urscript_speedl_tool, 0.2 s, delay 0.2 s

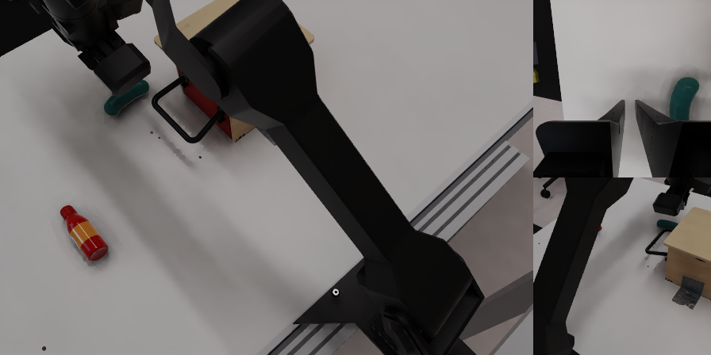R -246 507 472, -13 95 27, 68 29 -68, 11. Camera 556, -1 88 47, 100 1 0

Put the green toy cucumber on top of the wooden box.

speedl(in_tool([-0.052, 0.105, -0.085, -0.31, 0.69, -0.11]), a=5)
rq_move(120)
